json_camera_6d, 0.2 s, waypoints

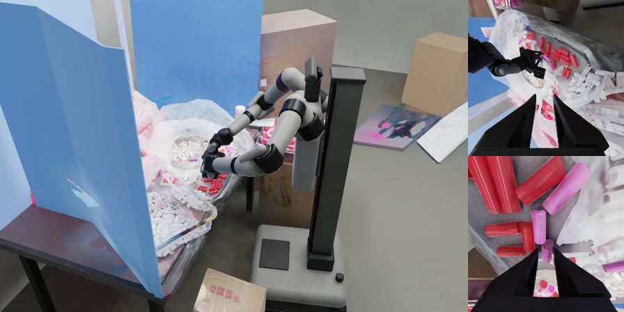R -98 64 2087, 6 75 65, -93 -19 30, 27. L -105 55 1811, -10 12 99, -9 99 -13, 30. Camera 1246, 0 -83 -56
{"right": {"position": [-0.098, 0.064, 2.087], "rotation": [-0.355, 0.627, -0.693, -0.933, -0.194, 0.303], "gripper": 0.027}, "left": {"position": [-0.105, 0.055, 1.811], "rotation": [0.991, 0.104, 0.083, -0.093, 0.987, -0.130], "gripper": 0.030}}

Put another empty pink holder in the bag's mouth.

{"right": {"position": [-0.100, 0.065, 2.086], "rotation": [-0.350, 0.626, -0.697, -0.936, -0.197, 0.293], "gripper": 0.000}, "left": {"position": [-0.105, 0.055, 1.811], "rotation": [0.991, 0.105, 0.083, -0.093, 0.987, -0.131], "gripper": 0.030}}
